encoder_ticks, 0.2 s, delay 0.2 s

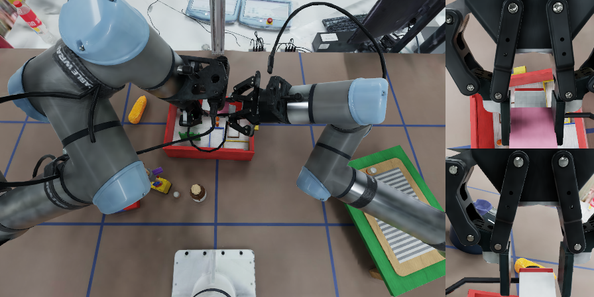R joints 39 -61 105 -33 111 -5, 472 -28 333, 29 80 -53, 94 -13 32, 35. L joints -38 -139 -113 -81 -107 30, 472 18 348, 28 -28 -92, -94 13 -33, 41. Camera 188 -20 788, 36 -1 -93, 0 -100 1
2490,1349,3241,1674,3307,1990,35,1616,464,762,1127,827,2389,41

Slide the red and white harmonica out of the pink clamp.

2490,1349,3241,1674,3308,1990,0,1614,467,761,1120,824,2386,2
